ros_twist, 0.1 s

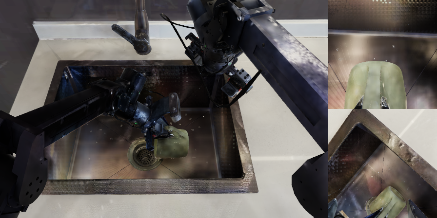R 507 -167 306, 42 -13 -90, -73 -64 -25, 71. L 467 -62 120, -2 -69 -73, -100 -2 4, 13. Camera 74 -37 756, 60 -2 -80, -3 -100 0

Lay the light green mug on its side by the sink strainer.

right_twist: {linear: {x: -0.011, y: 0.003, z: -0.028}, angular: {x: 0.12, y: 0.12, z: -0.18}}
right_gripper: {position: 0.072}
left_twist: {linear: {x: 0.007, y: 0.003, z: -0.052}, angular: {x: -0.02, y: -0.01, z: -0.01}}
left_gripper: {position: 0.000}
